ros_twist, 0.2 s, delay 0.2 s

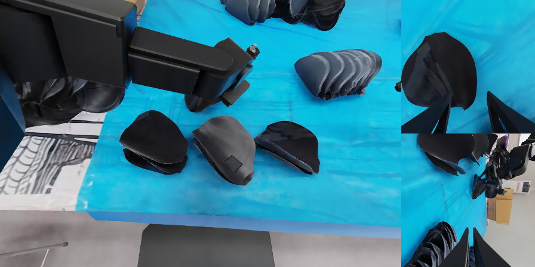R 490 -397 180, 16 88 -45, 13 43 89, 6. L 566 -32 75, 39 -1 -92, -64 -72 -27, 46. Base. Camera 217 25 451, 50 0 -86, 0 -100 0

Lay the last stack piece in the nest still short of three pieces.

right_twist: {linear: {x: 0.000, y: 0.000, z: 0.000}, angular: {x: 0.00, y: 0.00, z: 0.00}}
right_gripper: {position: 0.006}
left_twist: {linear: {x: 0.054, y: 0.002, z: -0.008}, angular: {x: -0.01, y: -0.10, z: -0.01}}
left_gripper: {position: 0.047}
cmd_vel: {linear: {x: 0.000, y: 0.000}, angular: {z: 0.00}}
